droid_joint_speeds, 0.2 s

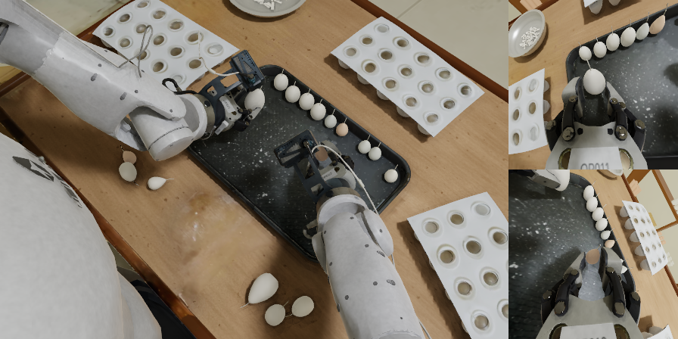R joints -37 -62 -7 -66 -57 1 -4, 535 7 68, 57 69 -45, 81 -37 46, 23. L joints 39 -58 14 -79 7 46 8, 529 189 61, 84 -3 -54, -18 -95 -24, 37. Camera 128 -224 859, 33 33 -88, 71 -70 0

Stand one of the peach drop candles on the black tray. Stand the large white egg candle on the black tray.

[-0.26, -0.29, 0.18, 0.56, 0.23, 0.04, -0.46, 0.85, 0.49, -0.25, -0.54, 0.47, 0.11, -0.04, 0.41, 0.74]
